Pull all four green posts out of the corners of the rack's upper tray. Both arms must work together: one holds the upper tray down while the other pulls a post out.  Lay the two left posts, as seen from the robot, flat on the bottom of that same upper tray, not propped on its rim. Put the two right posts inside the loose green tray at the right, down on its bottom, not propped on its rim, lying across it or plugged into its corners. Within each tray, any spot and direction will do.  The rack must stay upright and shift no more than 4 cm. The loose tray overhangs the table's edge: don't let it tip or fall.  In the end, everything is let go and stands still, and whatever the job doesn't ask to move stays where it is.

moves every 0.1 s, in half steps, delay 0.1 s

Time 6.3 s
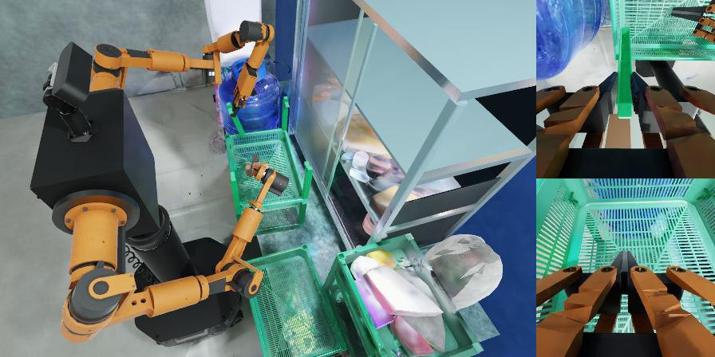C553 R486745454490573568599500515000e473713330 L466698481463593493520500402016e444662523

L584532474507500462500e515538468
L577542478507500467500e510548468
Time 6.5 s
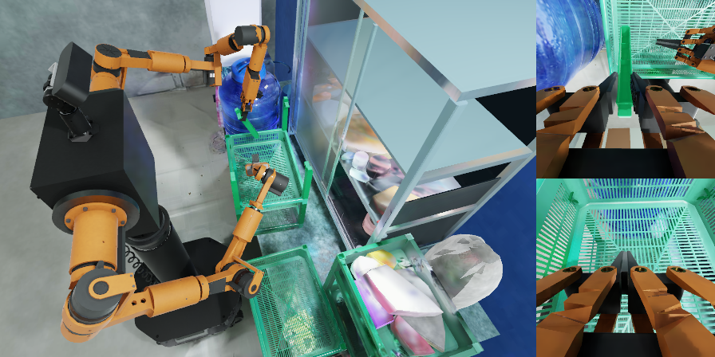C553 R486745454490573568599500515000e473713330 L476701478478597496520500402017e445663521

L572550483507500469500
L563552487505498475500
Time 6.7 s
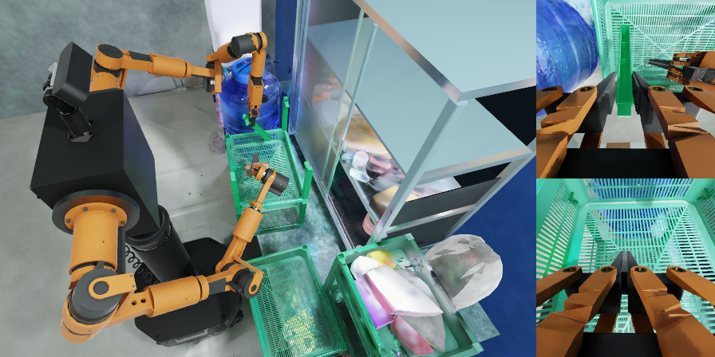C553 R486745454490573568599500515000e473713330 L484706475490600498520500402019e446668518

L556554491504498478500
L533552494503500485500
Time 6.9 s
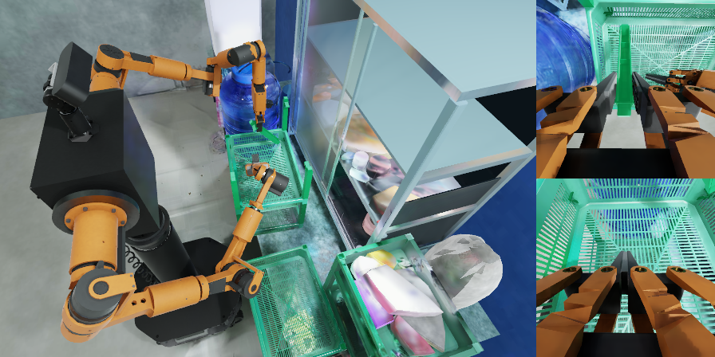C553 R486745454490573568599500515000e473713330 L491712474500600500520500402019e445672517

L515550494501500493500e487540493
L498546496e485538497
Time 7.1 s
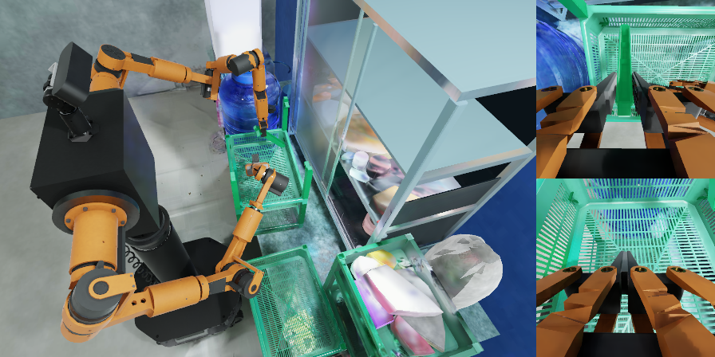C553 R486745454490573568599500515000e473713330 L494717473504600501520500402019e444676517

L483542498
L475536495
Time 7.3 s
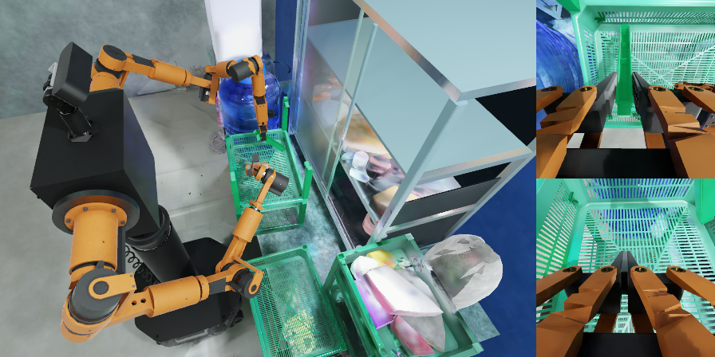C553 R486745454490573568599500515000e473713330 L493722473505600501519500402019e442680517

L469532493
L469532493
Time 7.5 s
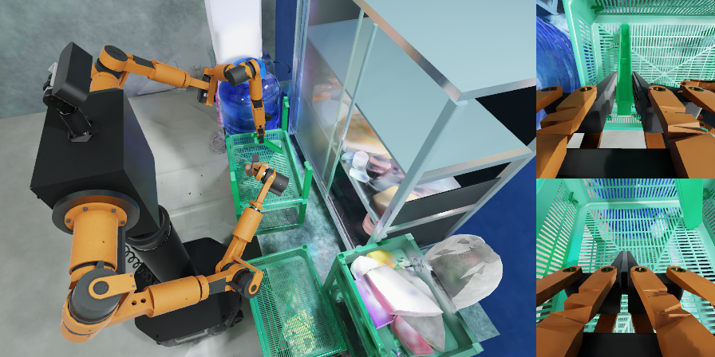C553 R486745454490573568599500515000e473713330 L491725472505600501520500402019e440683517

L470532495
L473536496501500502508
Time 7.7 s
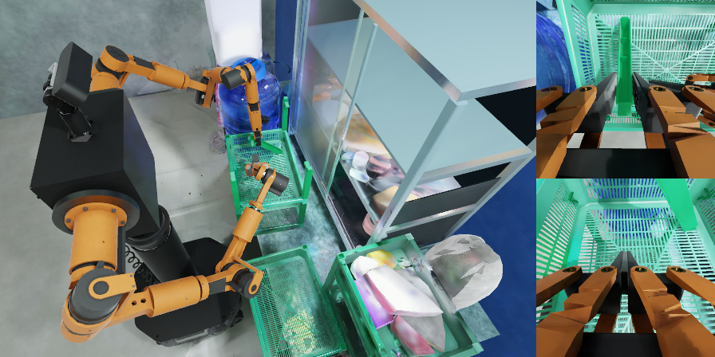C553 R486745454490573568599500515000e473713330 L488728471506600501519500402019e438686518

L475536495
L478538496
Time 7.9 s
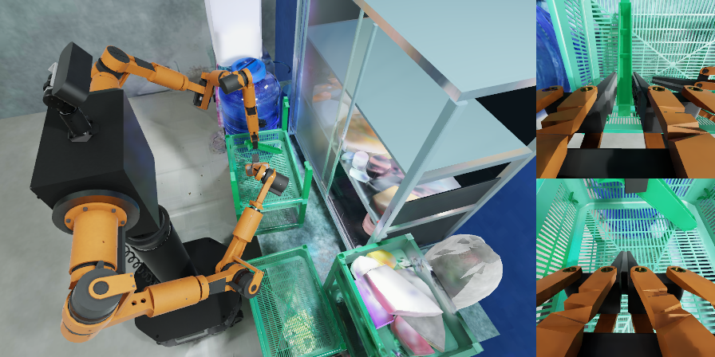C553 R486745454490573568599500515000e473713330 L485733471505600501519500402018e436688518

L481538499e476540492
L485538497e477542490
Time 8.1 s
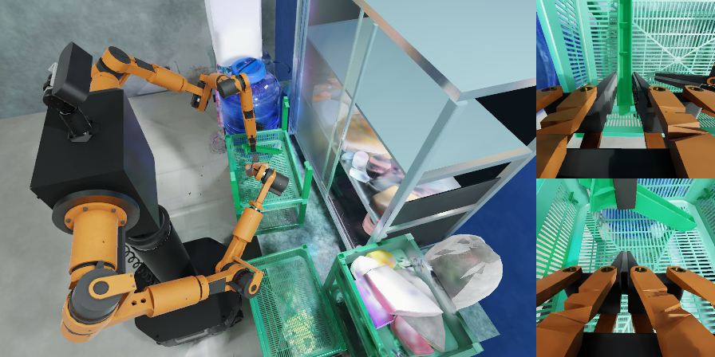C553 R486745454490573568599500515000e473713330 L482737471505600501519500402019e434692518

L487538498
L487536498
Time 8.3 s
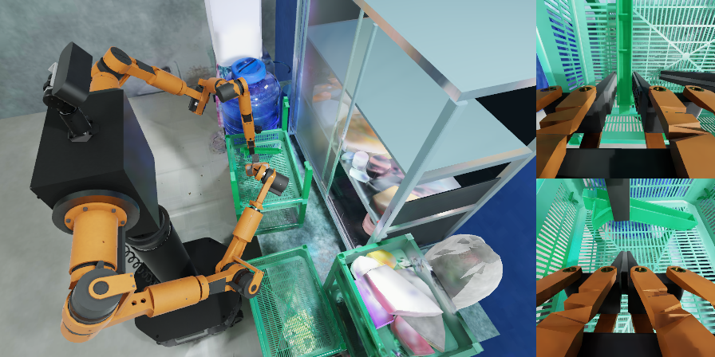C553 R486745454490573568599500515000e473713330 L481741470505600501520500402020e431696518

L490534498
L495520498500500500516
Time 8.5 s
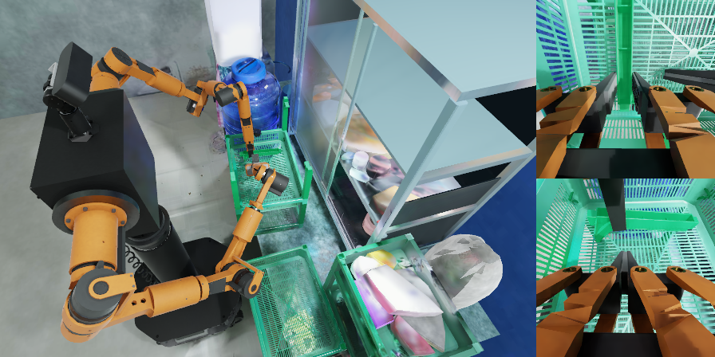C553 R486745454490573568599500515000e473713330 L480744470505600501520500402020e429698518

L498504501500500500516e494516488
L500500500500500500512e496514488
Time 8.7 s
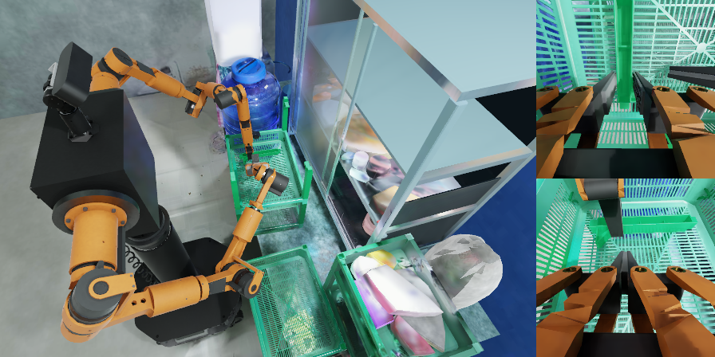C553 R486745454490573568599500515000e473713330 L479746470505600501520500402028e428699517

hold
hold
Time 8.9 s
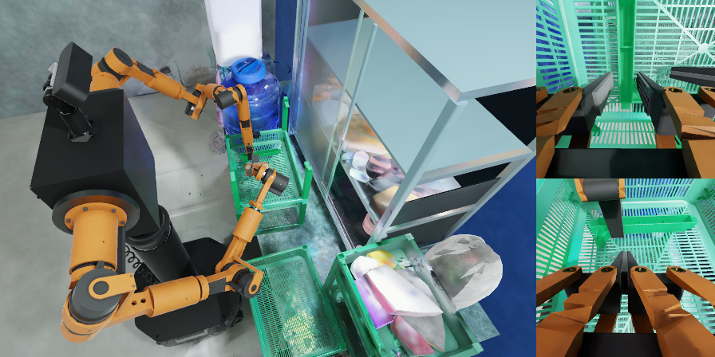C553 R486745454490573568599500515000e473713330 L479746470505600502520501402034e428700516

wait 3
R503478501 L500478500
R505458502502502499500 L501458502
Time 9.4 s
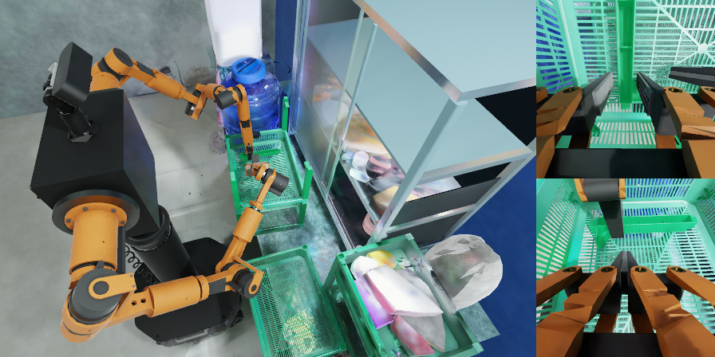C553 R486745454490573567599500515000e473713330 L479746470504600501519501402034e429700516

R532456513506512499500 L522436502501500493500
R553464524511522499500 L539424505501500488500
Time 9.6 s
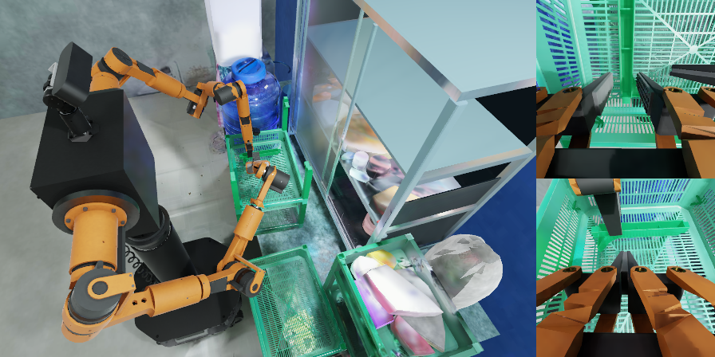C553 R487740455491573568599500513000e474712330 L480740470505600502519501402034e431698516

R575480531518530500500 L549420520502500487500
R589494537522536500500 L553420536503500485500
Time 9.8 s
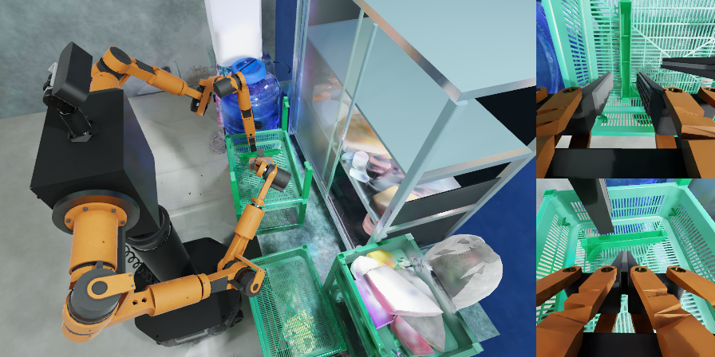C553 R494736458498569573600499503000e474712330 L484732472510599502520500402034e434693516

R565512529515526499500 L550426544503500485505
R538528516509514500500 L547434550503500485505
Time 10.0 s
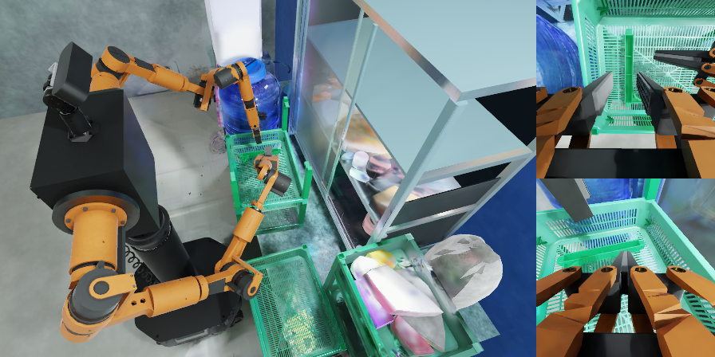C553 R503736461508563577600499490000e472714330 L490724475516599503519500402034e436688518

R517520507503508501500 L543440552502500486505
R504506500 L541442553502498487500
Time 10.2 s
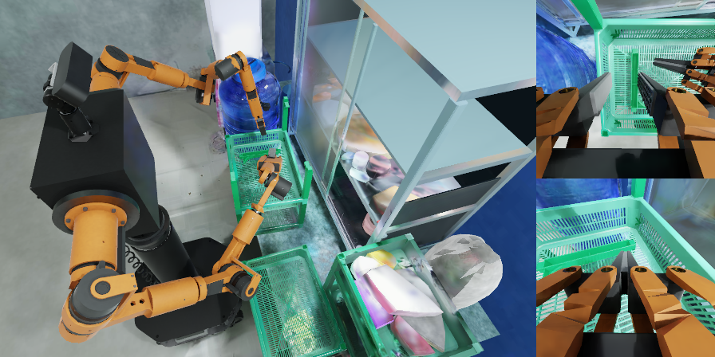C553 R506739463511561578599500486000e471715330 L495717481521598504519500402037e437683521

Re513496491 L541444553502498487500
Re515496490 L539446552502500487500
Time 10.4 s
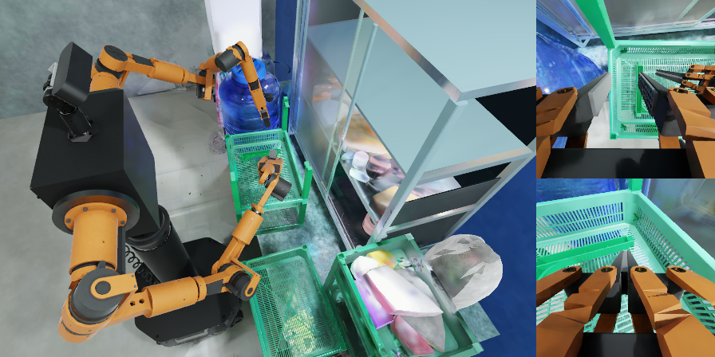C553 R506740463512562578599500485000e471715330 L499711486526597505519500402038e437679524

L529458543503500489500
L524466533503500492500
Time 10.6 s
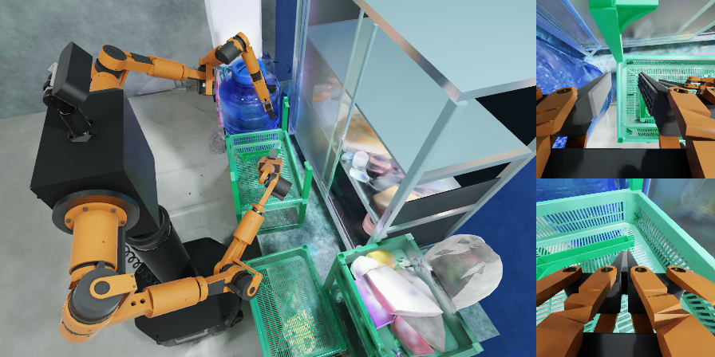C553 R507740463512562578599500485000e472714329 L503705492530595506519500402038e436676527

L513482516
L502496504
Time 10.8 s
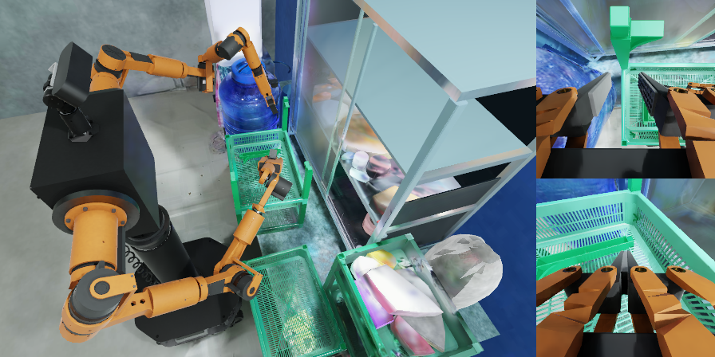C553 R507740463512562578599500484000e472714329 L505702495532594507519500402038e436674528

hold
hold
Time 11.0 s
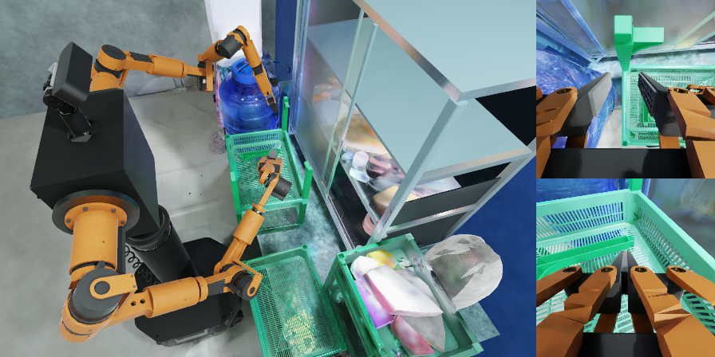C553 R507740463512562578599500485000e472714329 L506701495533594507520500402038e436673528

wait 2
R497510504 L515506503500500491500
R497518508 L531510507502500483500
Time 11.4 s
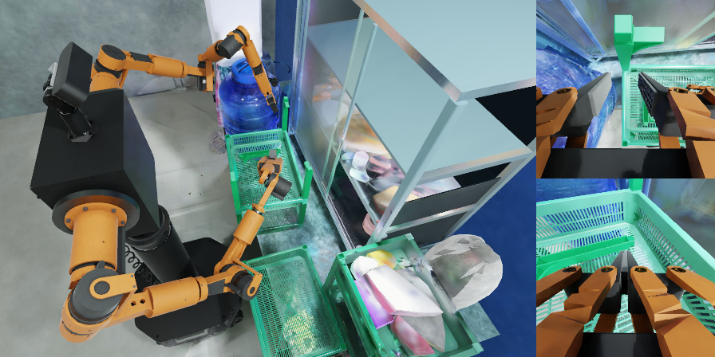C553 R507740463512562578599500485000e472714329 L506702495534594507520500402038e435674528

R501520506502498499500 L533514507504500482496
R498518505 L533516507505500479500
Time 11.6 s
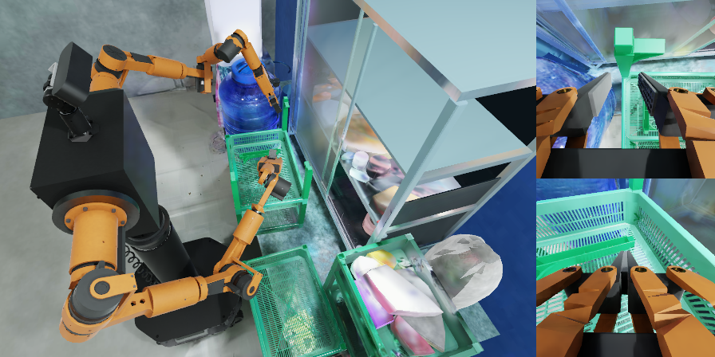C553 R506742464512561578599499485000e471715329 L510703496540591508520499402038e433677529

R498514505 L531514508503500480494
R498510505 L529514508503500485500
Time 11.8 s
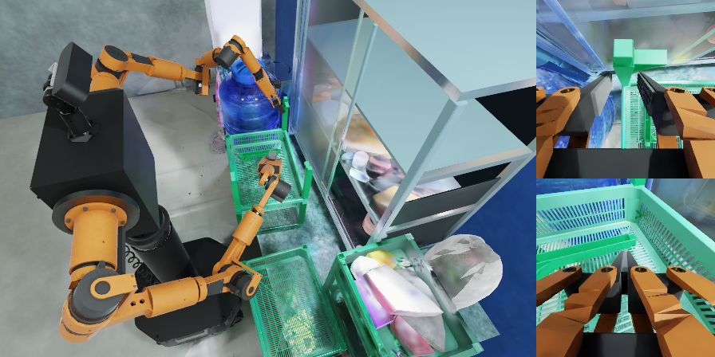C553 R506743464512561579599499486000e471715329 L514704497547588509520499402035e431680530

R497512499e508498494 L515510503503500492466
R500516496e510500488 L503502501501500497467
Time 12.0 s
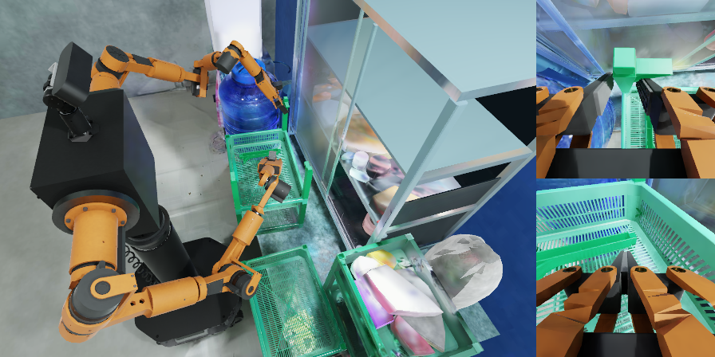C553 R506745465512561579599500486000e471715329 L516706497552585510520500402026e429682530

R501520493 L500500500500500500480
R501522493 L500500500500500500487
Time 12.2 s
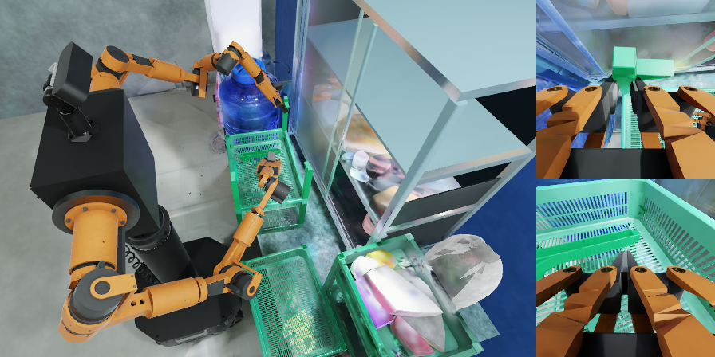C553 R506745465511560579599500486000e471715328 L517706497552585510519500402013e429683530

R501520493 L500498500500500500488
R501518493 L500494500500500500489
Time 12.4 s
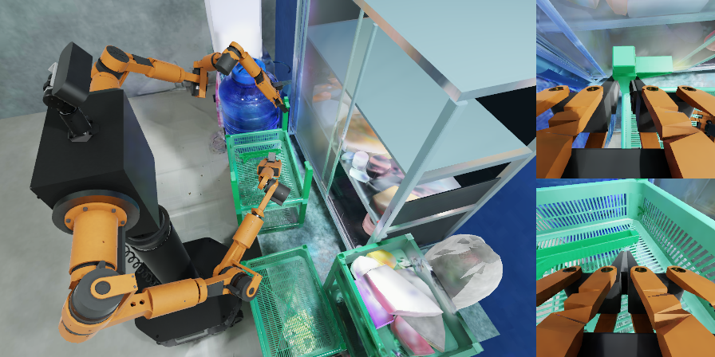C553 R506746465512558580599500486000e471716328 L517706497552585510519500402012e429682530

R500514496 L502488499500500500489e502484508
R500510496 L502486499e504480507
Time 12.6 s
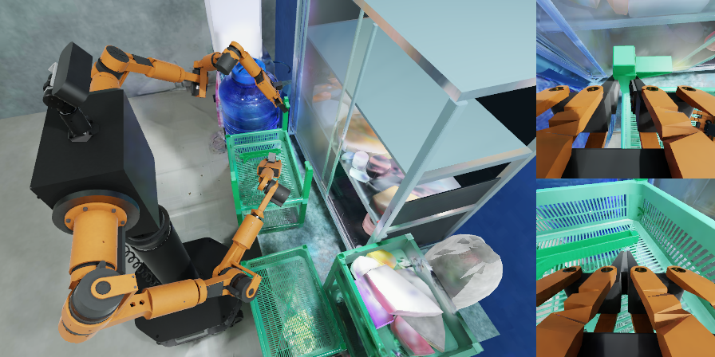C553 R506746465512558581599500486000e471716327 L516705498552585510520500402014e429682531

R500510496 L501478502500502500486
R500510496e511496494 L500472500500502500482
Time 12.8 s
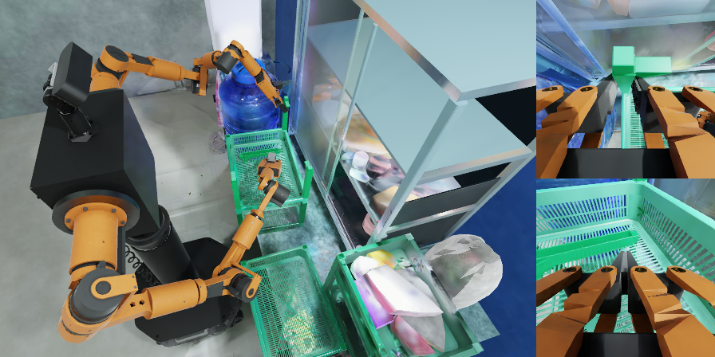C553 R506745466511557581599500486000e471716327 L516705498551585510519500402019e429680531

R501488502e518486504 L502466499500500500482
R504468507 L503458501499500498482
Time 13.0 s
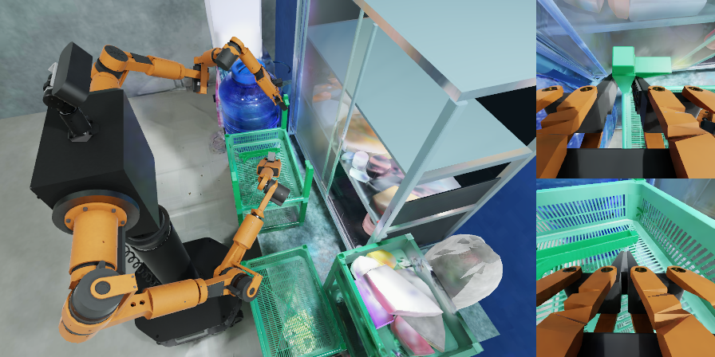C553 R506745466511558581599500486000e472715327 L516701498551585510519500402019e430678532

R500480504 L503474501
L500494500
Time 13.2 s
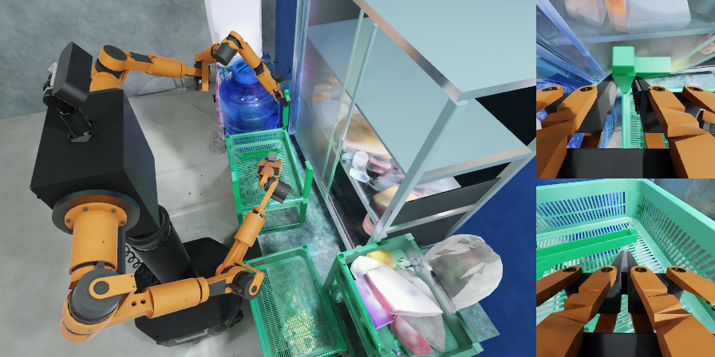C553 R506745465512560579599500486000e473714328 L517697498552585510519500402019e431675531

hold
hold
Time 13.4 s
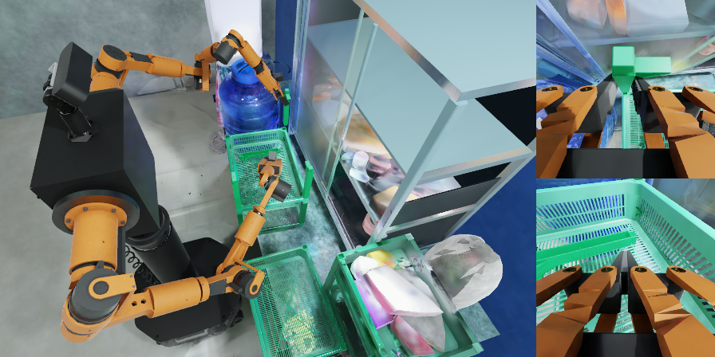C553 R506745465512560579599499486000e474714328 L517696498552585510519500402019e432675531

hold
R499478494500500500508 L488506477498500513508
R499456489 L476510454495500525500
R500448473503498501514 L466514430493500535500
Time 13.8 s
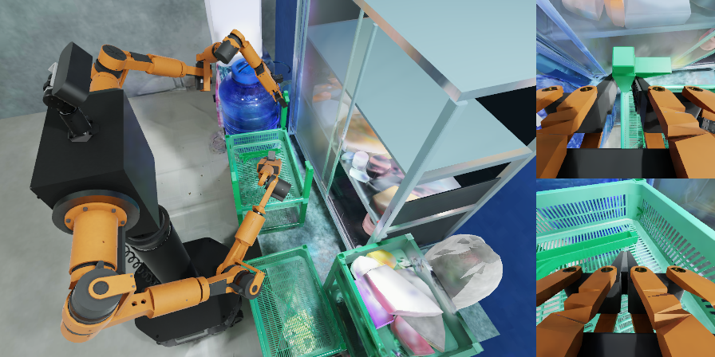C553 R506742464511561578599500486000e474714327 L515698495546588509519500402019e435673529

R499446455504498500506 L457520414493500542500
R500448428509496500500 L455526413492502545500
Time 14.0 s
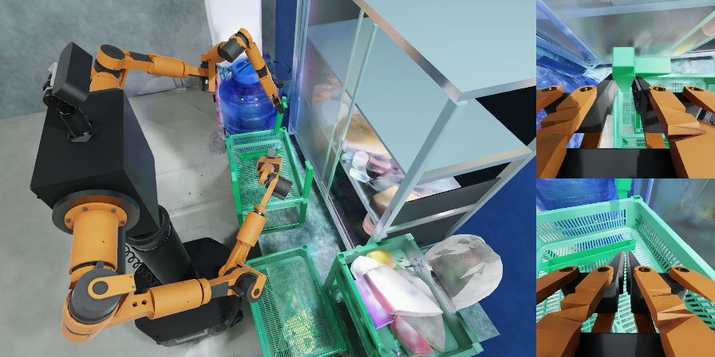C553 R506736461511560579599500486005e476714325 L511700487533594506520500402019e441671523

R499450408512494501500 L454528416491502543500
R500452396514494502505 L455536418492500540500e541514420
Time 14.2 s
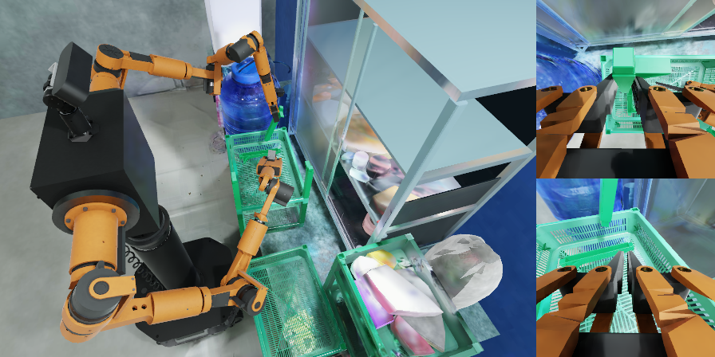C553 R505729452509556582599501488004e478716317 L505703477517599503519500402019e448669515

R499452394516492501506 L456544424493500538500e532526422
R497456391518490500508 L456550433493500535500
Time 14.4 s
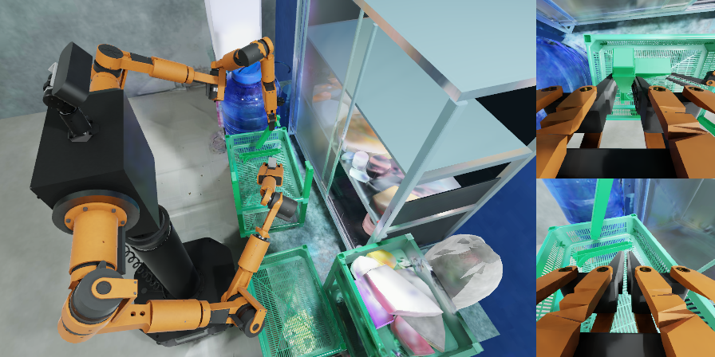C553 R505724441507551586600502491004e478719306 L501707469502600501519500402019e452670507

R502464386519492501506e471530393 L458552436493502531500
R499470386522490502510e458530393 L466554452494502523500
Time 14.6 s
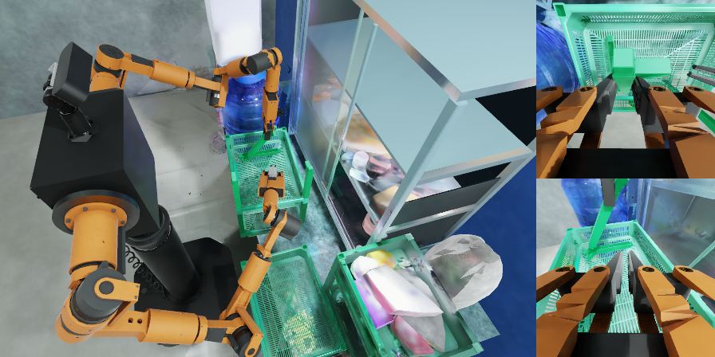C553 R504719429503545589600502496007e476722295 L496712462489599498519500402019e454673501

R497470386526490502508 L477554465496500518500
R496480385524490503512 L493550481498500510500
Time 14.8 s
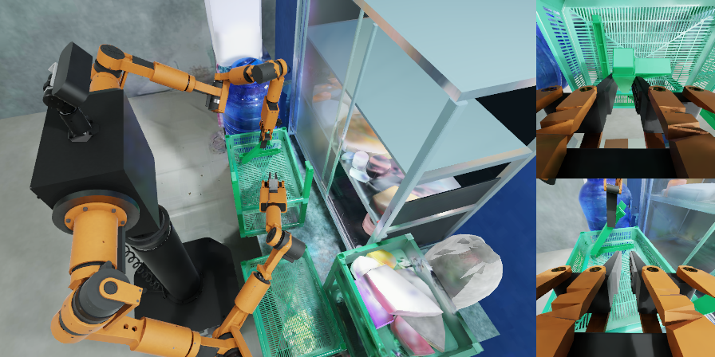C553 R504716417499537593600502500012e472725283 L493718457481598496519500402019e454676497

R494480386526488502509 L503548496
R479482391527486504513 L515542503
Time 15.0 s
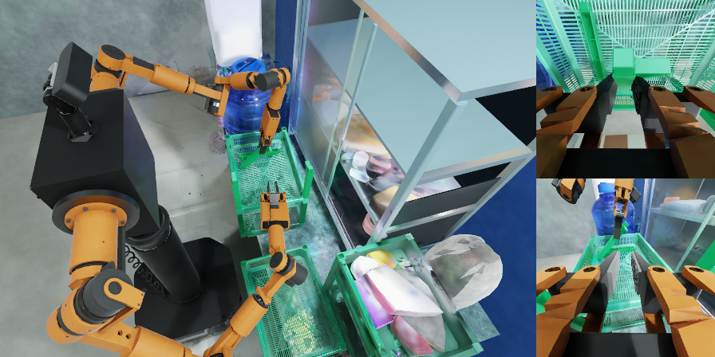C553 R503712405494527596600501506018e466727272 L492723456478597495519500402019e454678496

R465486399527486504510 L525538505
R444494423524488503515e415520459 L528536506
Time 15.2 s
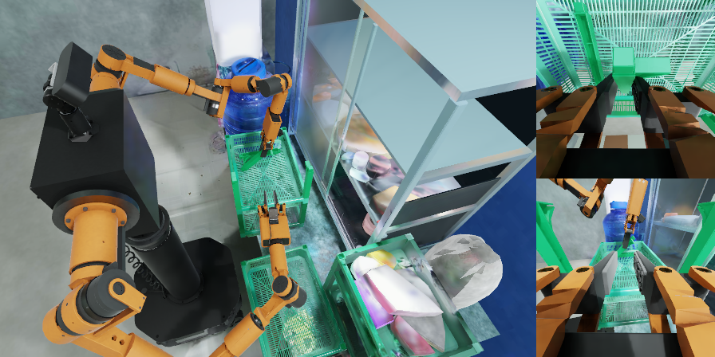C553 R500710394489517598599500511025e459728264 L494728456478597495519500402019e453679496

R426502444520492503511e409522473 L526536507
R416502469515494503514 L524538503
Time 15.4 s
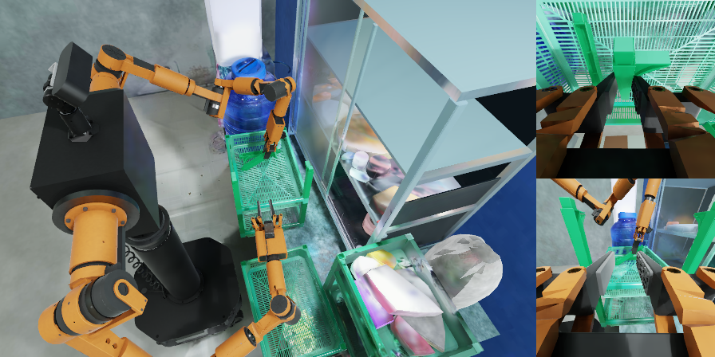C553 R495710386486509599599500514033e450730260 L497732457478597495519500402019e453679495

R412510487511494503509 L522540504500500500508
R430508496507496501510 L518540504
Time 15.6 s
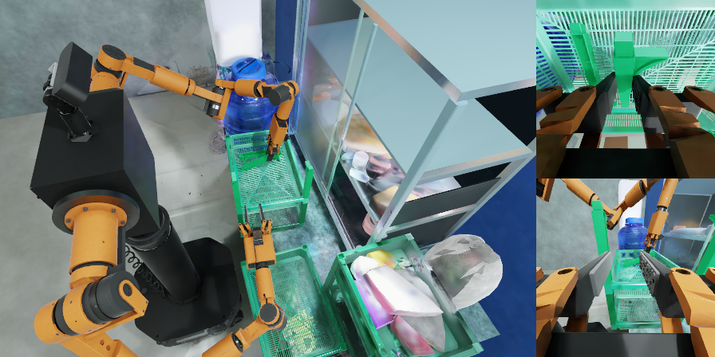C553 R485711383483504598598500517040e442732257 L500736458478597496519500402020e454679494

R444508497505498502507 L514540502
R470502500503498501505 L512538501
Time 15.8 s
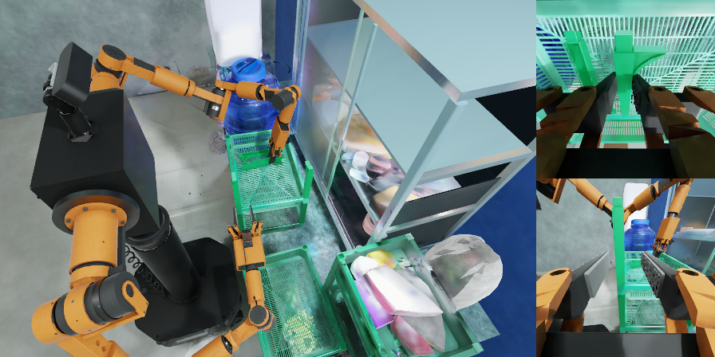C553 R478712383481501598598500519044e436733256 L502741458478597495519500402020e454680494

R494500501 L508536503
Re495504507 L505520502500498500516
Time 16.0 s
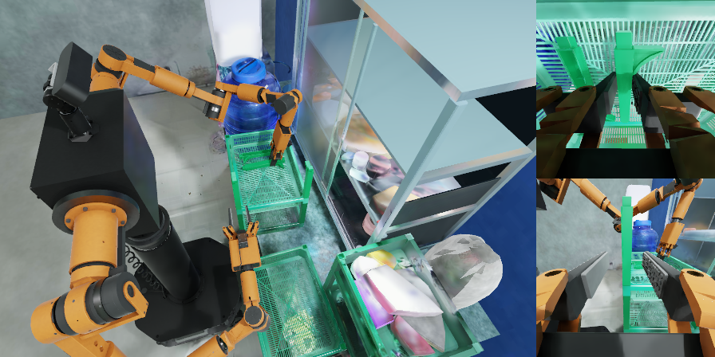C553 R476712383481500598598500519046e433733256 L503745458478597495519500402020e454681493

Re495504507 L503502501500500500516
L500498500500500500512
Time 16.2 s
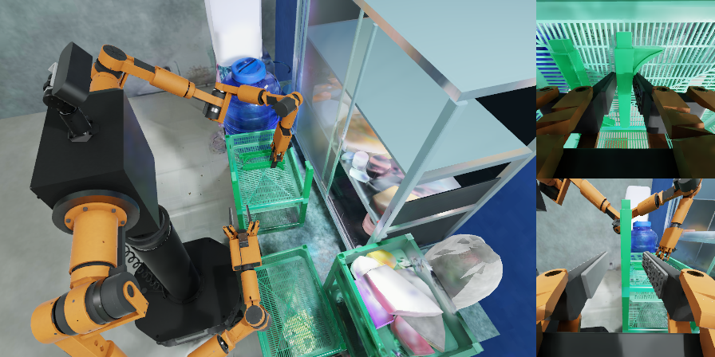C553 R476711383481500598598499519046e433733257 L503746458478597495519500402028e453682493

hold
hold
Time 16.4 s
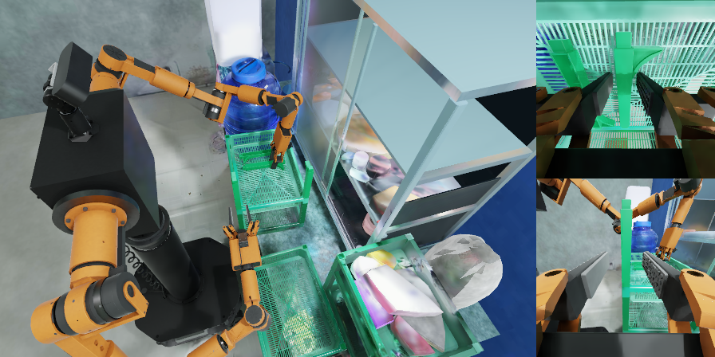C553 R476711383481500598598499519046e433733257 L503746458478597495519500402034e453682492

hold
L500474500
L499448498
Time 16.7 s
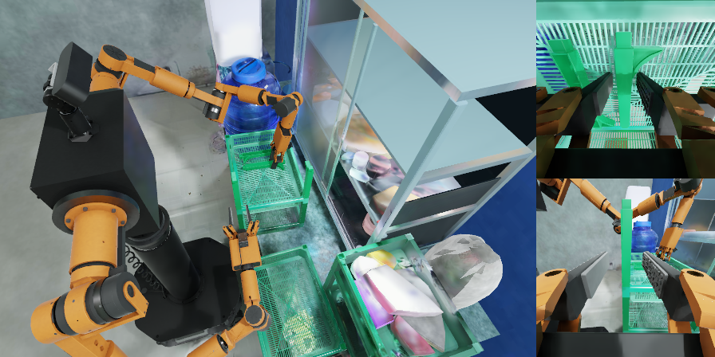C553 R476711383481500598598499519046e433733257 L503746458478597496519500402034e454681492

L493446481502506490496
L486452464501510484500
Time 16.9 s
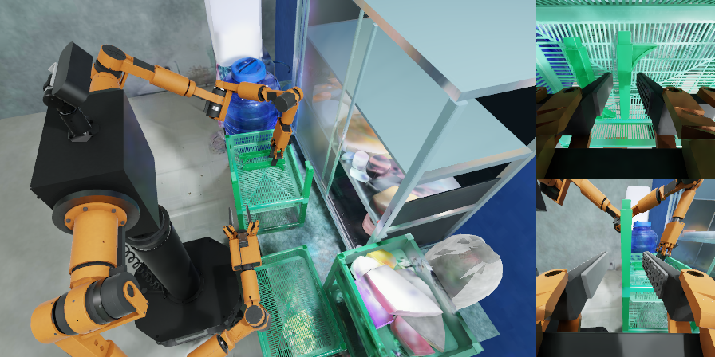C553 R476711383481500598598499519046e433733257 L503740457479598496519500402034e454680493

L473476435501520472483
L462500414502526461485
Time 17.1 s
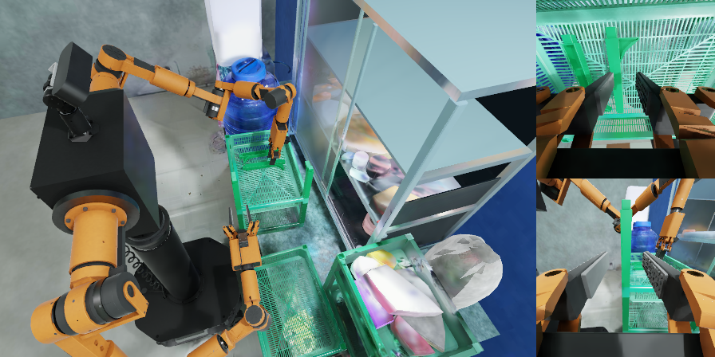C553 R476711383481500598598499519046e433733257 L501735452487599497514499401028e453682493

L456516408501528459482
L460520406502528461491e461584460
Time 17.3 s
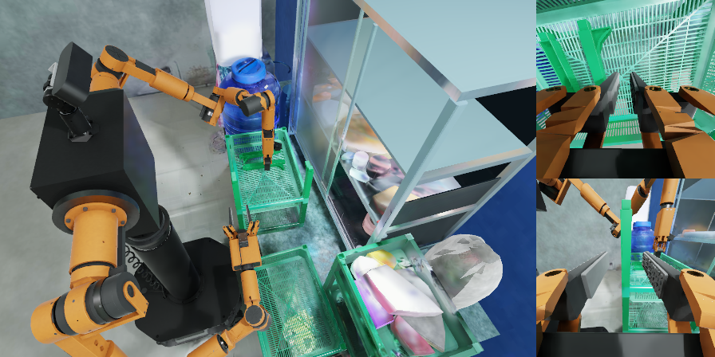C553 R476711383481500598598499519046e433733257 L497735442503600499503498400013e450689492

L472530438501518477489e462578454
L483540468501508488500
